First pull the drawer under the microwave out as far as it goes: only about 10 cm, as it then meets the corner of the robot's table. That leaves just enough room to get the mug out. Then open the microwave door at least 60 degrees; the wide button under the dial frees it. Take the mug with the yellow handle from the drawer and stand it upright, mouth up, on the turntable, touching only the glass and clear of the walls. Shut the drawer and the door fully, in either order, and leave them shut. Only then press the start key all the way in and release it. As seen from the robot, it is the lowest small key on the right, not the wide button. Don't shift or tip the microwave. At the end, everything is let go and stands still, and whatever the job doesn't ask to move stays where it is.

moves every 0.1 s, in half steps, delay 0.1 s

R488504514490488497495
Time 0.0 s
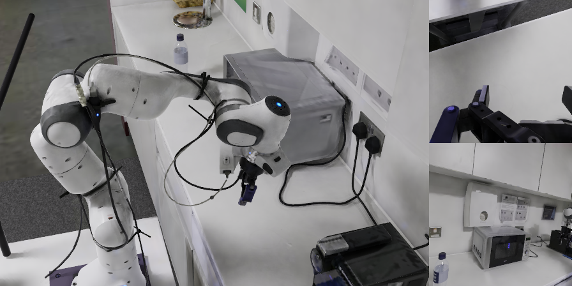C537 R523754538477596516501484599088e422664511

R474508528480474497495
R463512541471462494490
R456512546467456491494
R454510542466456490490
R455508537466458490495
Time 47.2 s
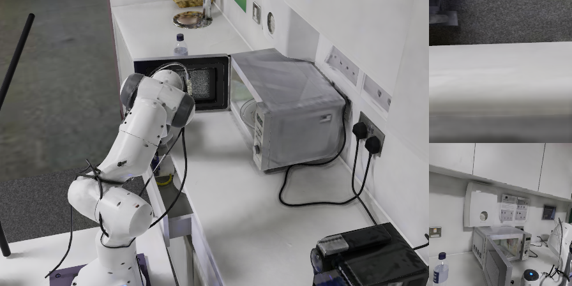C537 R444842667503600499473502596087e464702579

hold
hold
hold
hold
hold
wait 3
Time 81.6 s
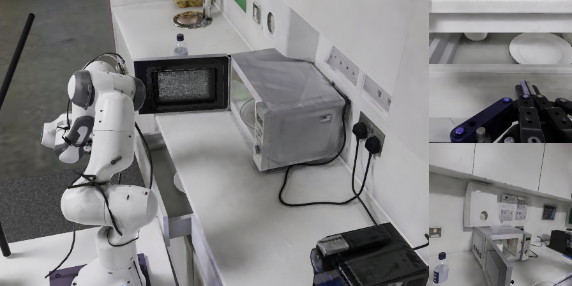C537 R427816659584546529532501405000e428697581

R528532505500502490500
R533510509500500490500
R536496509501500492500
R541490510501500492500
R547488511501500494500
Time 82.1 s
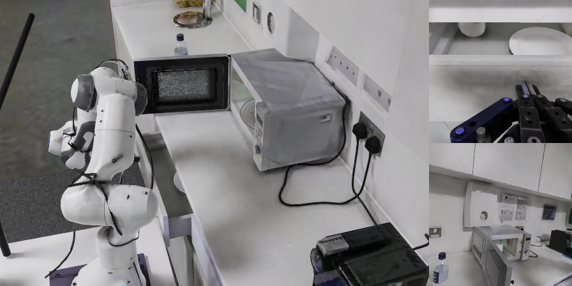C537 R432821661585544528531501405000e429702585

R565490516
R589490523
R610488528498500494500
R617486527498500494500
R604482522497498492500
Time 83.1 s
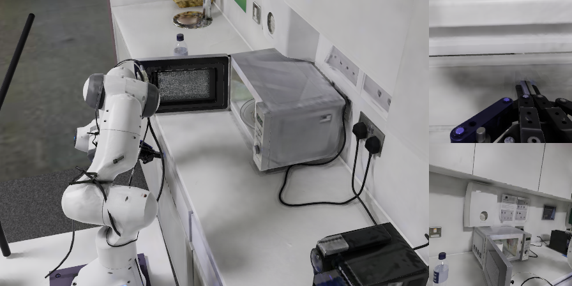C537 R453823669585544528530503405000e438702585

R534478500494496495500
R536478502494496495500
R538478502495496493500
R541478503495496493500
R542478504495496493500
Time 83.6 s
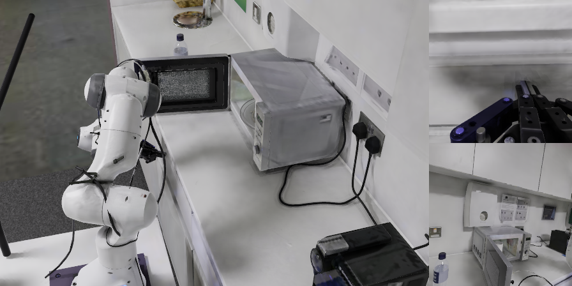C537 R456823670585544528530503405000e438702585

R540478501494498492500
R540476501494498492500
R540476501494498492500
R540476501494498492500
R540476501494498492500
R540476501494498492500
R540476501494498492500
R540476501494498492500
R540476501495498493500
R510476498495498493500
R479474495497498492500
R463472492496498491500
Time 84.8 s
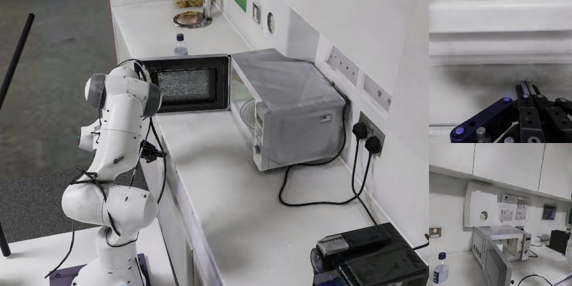C537 R455823670585545529531503405000e438702585

R435464494494498492500
R419458493494500492500
R424456490494504492500
R426430506493504490500
R429408521493504490500
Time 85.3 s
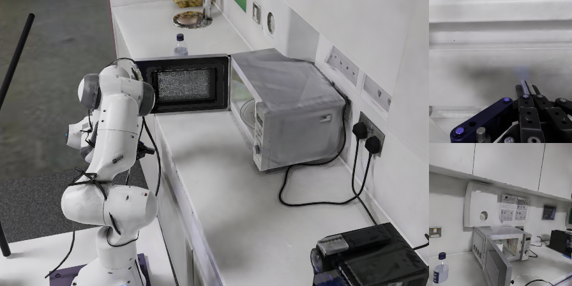C537 R441819672584545531533504406000e433701585

R428386536491504491500
R424372541491506491500
R421364544491506491500
R420364542493504493500
R426370547491504494500
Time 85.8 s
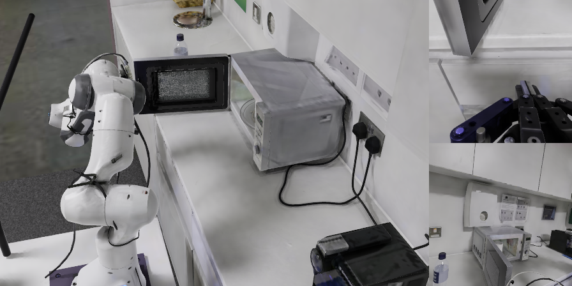C537 R426799684584543532533505406000e426701584

R434376552491506494500
R450382565489508498500
R461392576487508502500
R477406589485510506500
R489416599484510509500
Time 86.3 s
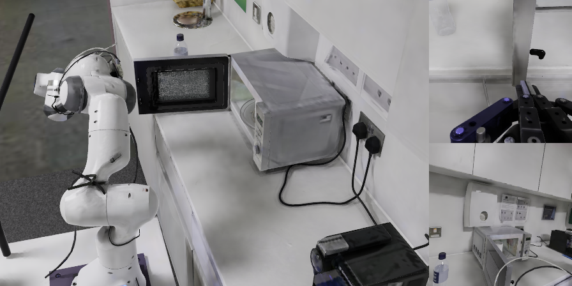C537 R416775700583545533534506406000e420703584

R512438580483510507500
R526458558485510506500
R526480530485508503500
R527492508488506501500
R523496491490504500500
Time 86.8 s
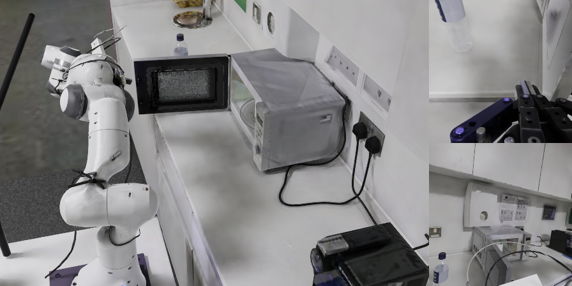C537 R422766714582549529531504405000e418712588

R522498482490504500500
R521496481490502500500
R519494482490500500500
R515494480490500500500
R512494479490498500500
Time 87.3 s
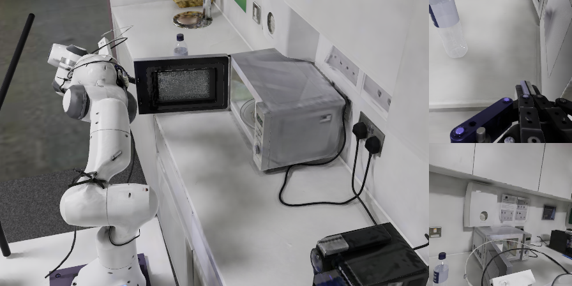C537 R427766714583549527528504404000e420713589

R511494478490498500500
R511492478492496499500
R508490477492496499500
R503488476492496499500
R498488477492496499500
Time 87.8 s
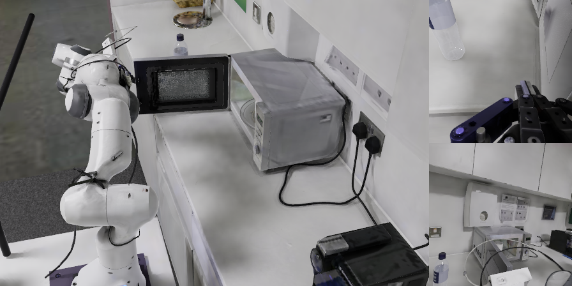C537 R431767715583550526528504404000e422713589

R495490476492496499500
R493490476492498499500
R494490477492498499500
R494490477492498499500
R494490477492498499500
R494490477492498499500
R494490477492498499500
R494490477492498499500
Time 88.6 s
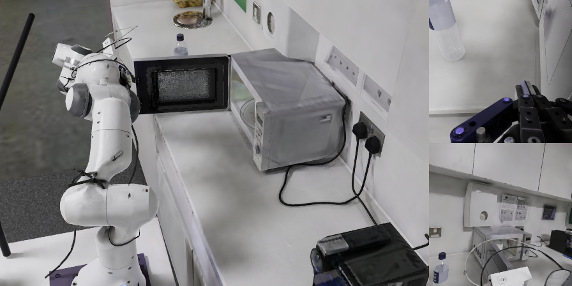C537 R431767714583550526528503404000e422711589

R495488479493498497500
R497490485
R498492490
R498498494
R499500496
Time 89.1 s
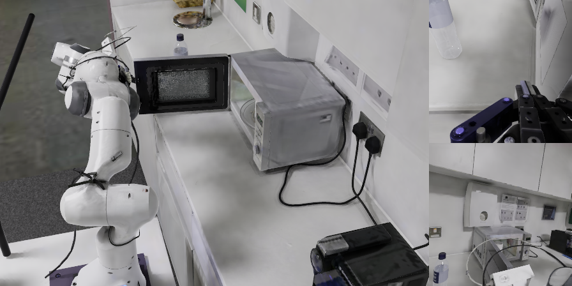C537 R430765712583550526529501404000e422709588

R498500497
hold
R498500497
R498498497
hold
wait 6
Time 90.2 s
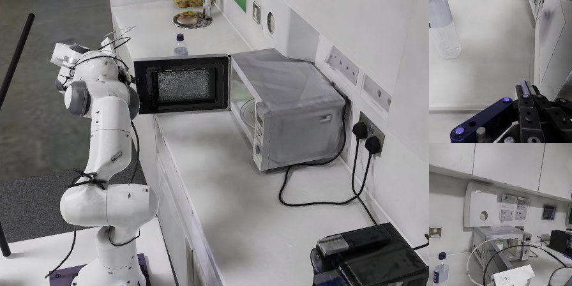C537 R430765712583550526529500404000e422708588

hold
R502500486
R505500472
R506500459
R510498451
R512498438504504502500
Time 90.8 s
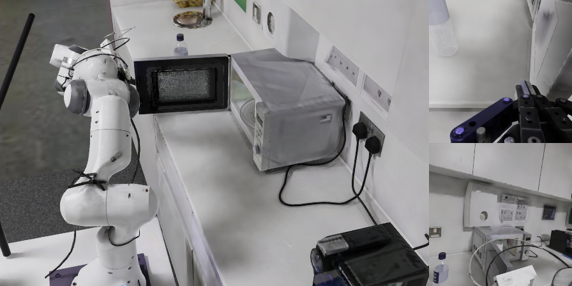C537 R430766709583550525530498405000e423706586

R514500426504508502500
R517500412504514502500
R518500401506518501500
R519498406506518501500
R522496403504518499500
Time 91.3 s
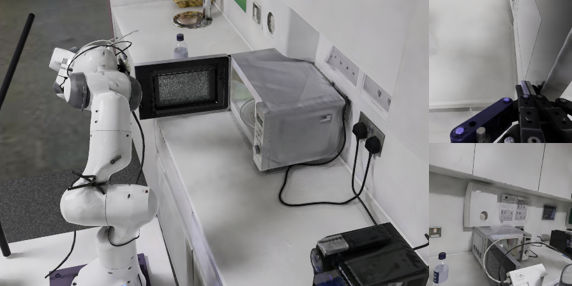C537 R433766696584550519524498403000e426696581

R527496400504520499500
R529496396504522499500
R521496419504518499500
R525494421504512499500
R528494419506508501500
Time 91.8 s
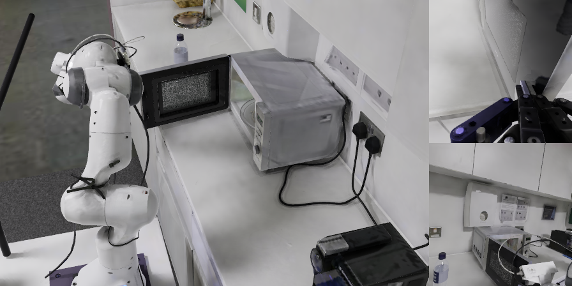C537 R438766680586550510513498401000e428688574

R537494410506506501500
R526494430506502501500
R533494435507498503500
R539496438507496503500
R550498433507496503500
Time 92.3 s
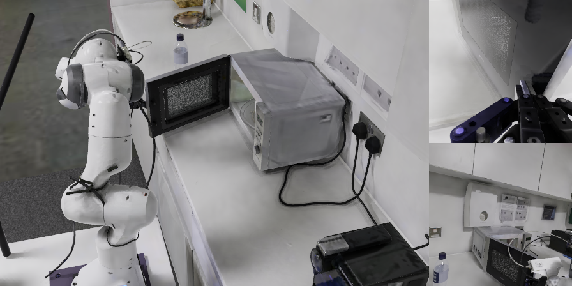C537 R447765666587550506509497400000e431679564

R538498449508496501500
R544498452508496501500
R548498454508494501500
R559498451507494503500
R546496465507494503500
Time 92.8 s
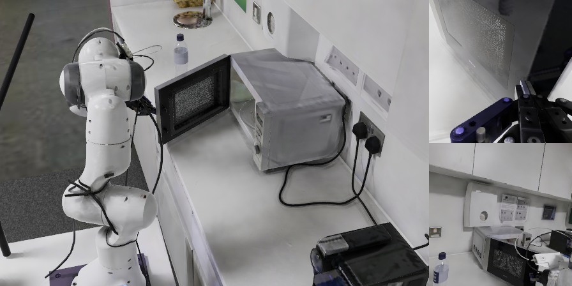C537 R458766655587550506509497400000e433672554

R553494468506494501500
R558494471506492501500
R568494472506490501500
R553492482504488499500
R561488486505486497500
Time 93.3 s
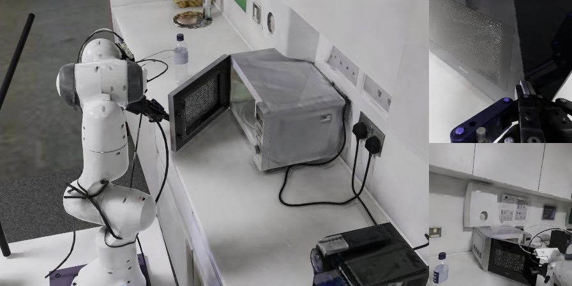C537 R470767647585551507509499400000e434668544

R566488490505484497500
R576490490503482498500
R559490497502484496500
R563488499502484496500
R567488504502482496500
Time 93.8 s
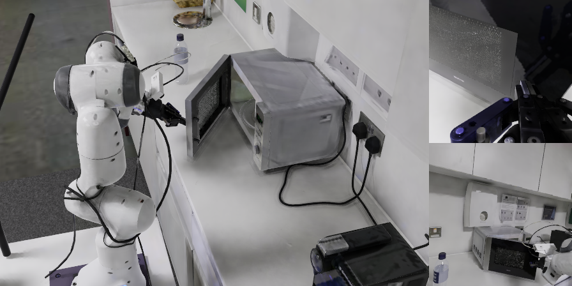C537 R483767642585551510512500401000e435666537

R577490505500482497500
R562490508500484497500
R565490508501484492500
R570490512502484489500
R577490512502484486500
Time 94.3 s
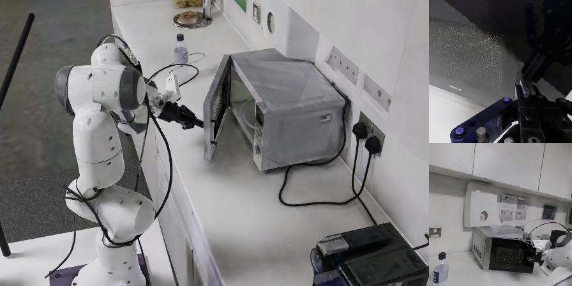C537 R498766639586550515518499402000e436665533

R587492512507488478500
R590492513509490471500
R573496517510492473500
R571502524511494470500
R574500529511494468500
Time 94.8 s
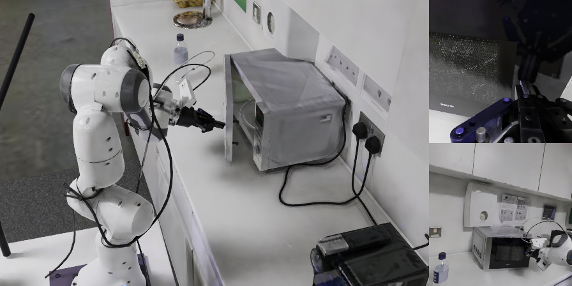C537 R515764636591537519521499402000e439665534

R567502533510494469500
R561502538509494471500
R550502543508496480500
R540500550508494487500
R537498552507494493500
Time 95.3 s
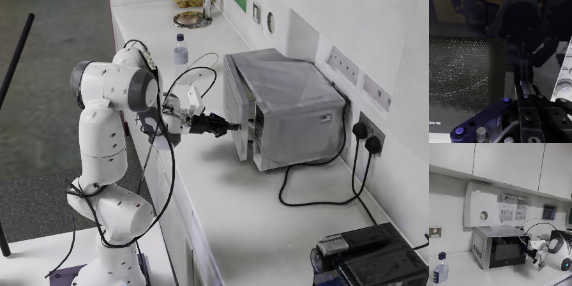C537 R525765635595524519520498402000e443667539

R537496552507494495500
R537496552507494495500
R538498554507494495500
R534498552505494497500
R539498556505494497500
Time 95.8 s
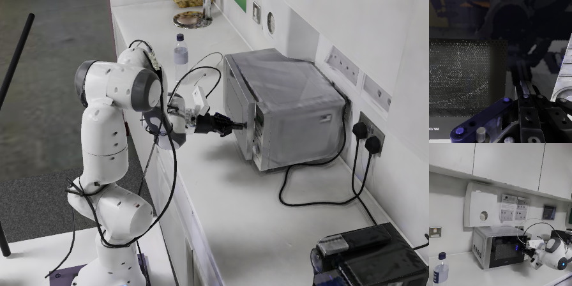C537 R529765636596523519520498402000e445667541

R544498555505494497500
R548498557505492497500
R550498557505492497500
R553498558506492498500
R553498558506494498500
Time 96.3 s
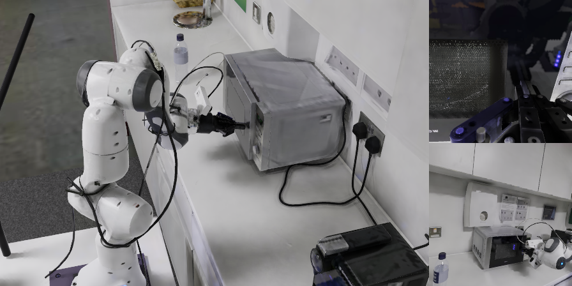C537 R531765636596522519520498402000e446668542

R550498557506494498500
R545498557506494498500
R536498555505492497500
R530498552505492497500
R529498551505492497500
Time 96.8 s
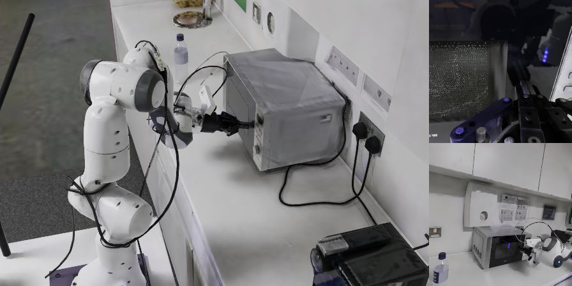C537 R534765637596522518519498402000e447668543

R529498551505492497500
R529498551505492497500
R529498551505492497500
R529498551505492497500
R508498529505492497500
R487498506505492497500
R480498499505492497500
R459496480505492497500
R443492467505492497500
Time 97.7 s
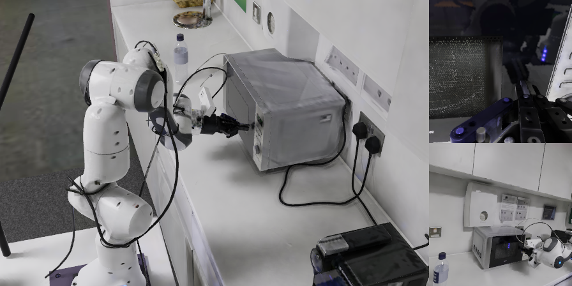C537 R533766634596523518519498402000e446668541

R442486473507492495500
R442486463505494504500
R448488454504496509500
R464496442502500523500
R478500435499502533500
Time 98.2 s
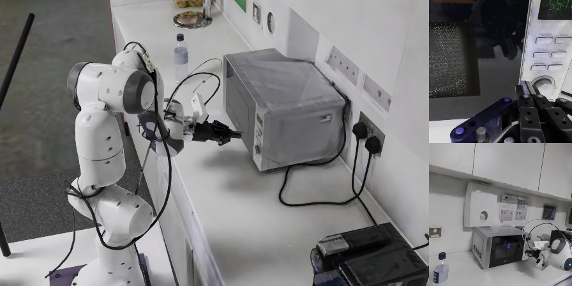C537 R526767625595526518519499402000e441665534

R496500432496504540500
R504500433494504541500
R517498454494502533500
R525498473496500525500
R534498500498496514500
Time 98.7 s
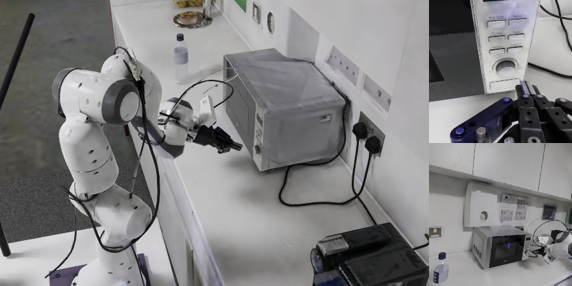C537 R527769609586550511512501401000e435663521

R540500518497494507500
R541500530497494502500
R534500537497494500500
R533502543497492500500
R531504544497492500500
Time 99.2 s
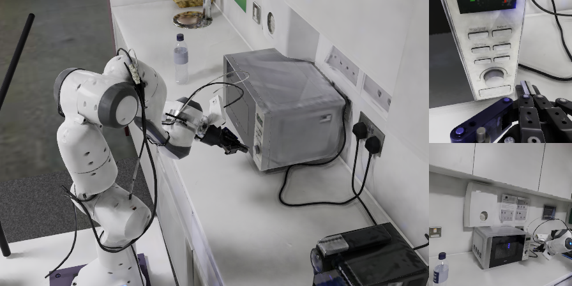C537 R532768607584553510511501401000e436663520

R533504543497492500500
R534504542497492500500
R534504542497490500500
R536504543497490500500
R533502543497490500500
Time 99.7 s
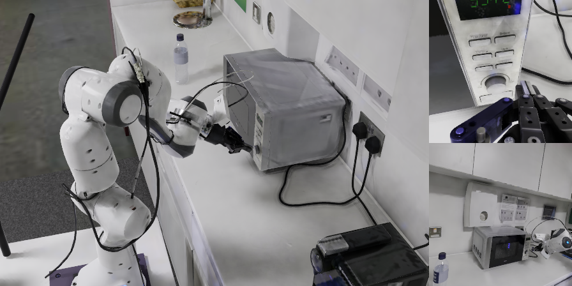C537 R536769608584553509510501401000e438663522

R526502540499490498500
R520502539498490497500
R517502537498490497500
R514502537498490497500
R514502537499490498500
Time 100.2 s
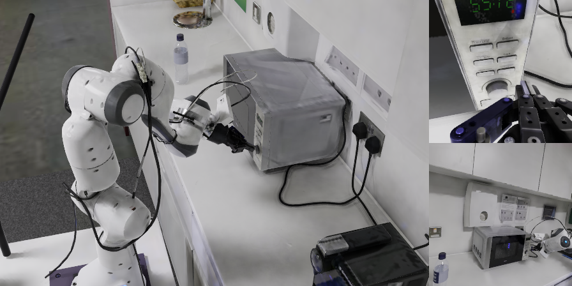C537 R537769609584554509511501401000e439663523

R514502537499490498500
R515500536499492498500
R514500534499492498500
R514502534498492497500
R514502534498492497500
R514502534499492498500
R514502534498492497500
R514500534498492497500
R514500534498492497500
R514500534498492497500
R514500534498492497500
R514500534498492497500
R512502531499492498500
R507504524500494500500
R503504515
R500500510
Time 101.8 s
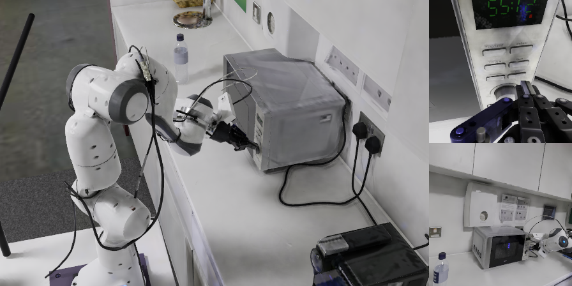C537 R539769612584553511513500401000e441663525

R497498507
R496498505
R496498505
R498498504
R502498506
R505498507
R507498510
R510498510
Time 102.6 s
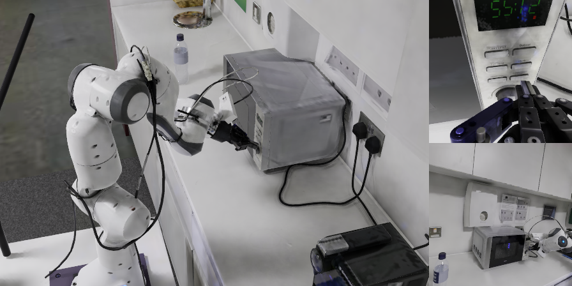C537 R540769613584553511513500401000e442664526

R511498512
R511498512
R514496512
R516494513
R516494513
R516494513
R516494513
R516494513
R516494513
R516494513
R516494513
R516494513
R493496505
R472496495
R446496486
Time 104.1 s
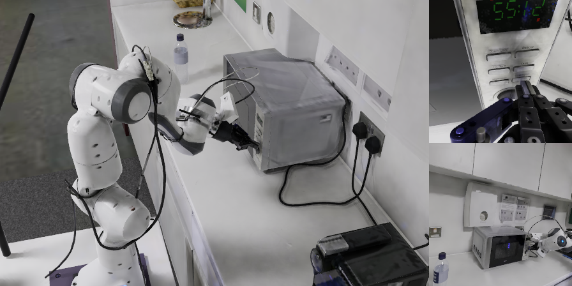C537 R540769614584553512514500401000e442664526

R424496475
R407482462500502497525
R396468453500504497525
R396454446502504496540
R402450444499504496540
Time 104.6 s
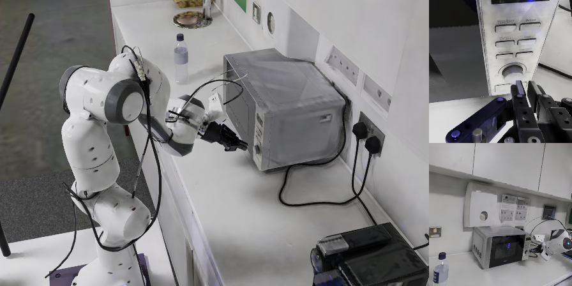C537 R529769613582555514516501401015e437663522

R415452442499506496537
R440462449498506494528
R451470454498506494540
R457478457498506497540
R458482461498506497534
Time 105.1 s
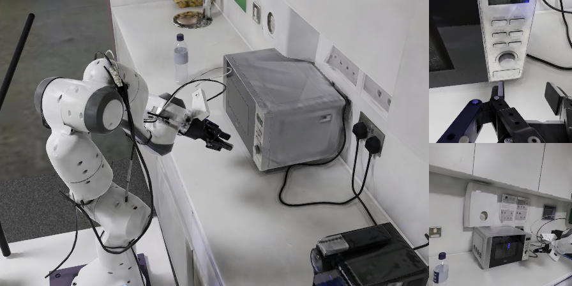C537 R517763609583554514516501401062e427663511

R462482463498504497526
R466482465498504497517
R469484466498504497509
R470486468498506497500
R470486468498506497500
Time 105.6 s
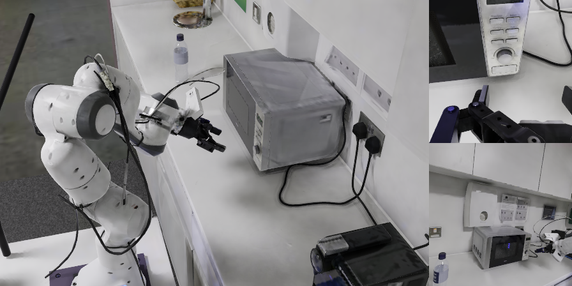C537 R513761608583554515517501401087e423664506

R471488469498506497500
R476490470498504497500
R482494471496504498500
R488496472496506498500
R489498474496506498500
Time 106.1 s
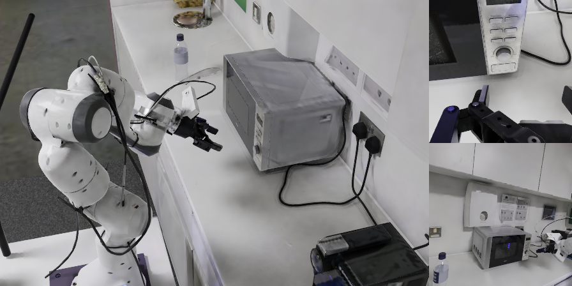C537 R510759607583554515517501401087e421664504

R488498476499506498500
R488498476
R488498476
R488498476
R488498476
R488498476
R489496481
R492496486
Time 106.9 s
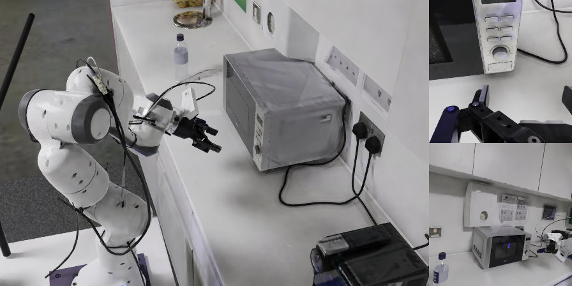C537 R509759605584553513515501401087e421665502

R496496491
R499498496
hold
hold
hold
